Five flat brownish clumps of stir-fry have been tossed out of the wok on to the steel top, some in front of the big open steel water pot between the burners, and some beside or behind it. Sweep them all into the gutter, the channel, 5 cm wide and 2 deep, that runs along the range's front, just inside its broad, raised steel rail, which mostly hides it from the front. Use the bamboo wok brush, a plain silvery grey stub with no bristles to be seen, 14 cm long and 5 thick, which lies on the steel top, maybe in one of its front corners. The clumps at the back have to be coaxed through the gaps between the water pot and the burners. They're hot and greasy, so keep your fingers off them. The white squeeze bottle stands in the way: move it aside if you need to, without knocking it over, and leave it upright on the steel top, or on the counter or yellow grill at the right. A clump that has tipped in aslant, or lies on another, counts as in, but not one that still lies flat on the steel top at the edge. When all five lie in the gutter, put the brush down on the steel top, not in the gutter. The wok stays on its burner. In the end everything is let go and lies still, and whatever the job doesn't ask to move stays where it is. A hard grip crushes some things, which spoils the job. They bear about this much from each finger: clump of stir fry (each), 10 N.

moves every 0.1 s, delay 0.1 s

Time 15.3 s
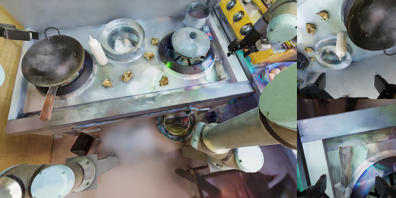C570 R614653363495600495400495502088 L392588341523574563406500534088

R500558508489500496500
R500537504493500497500
R500516502497500499500
R500504502
hold
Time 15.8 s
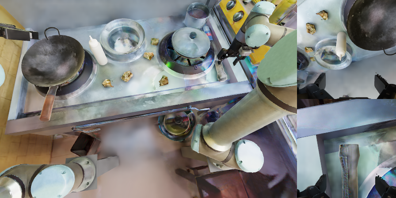C570 R614672366499598482400500503088 L392588341523574563406500534088

hold
hold
R500506501500499500482
R500512502500499500482
R499517502500498500482
